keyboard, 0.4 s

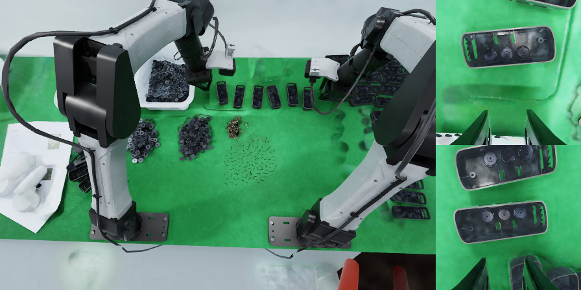R 293 549 370, -21 97 13, 21 -9 97, 27. L -53 541 404, 18 98 2, 4 1 -100, 28. Camera 604, -3 93 35, 100 3 0

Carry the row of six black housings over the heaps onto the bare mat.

R> f6 q3 l1 x1 L> f9 x1
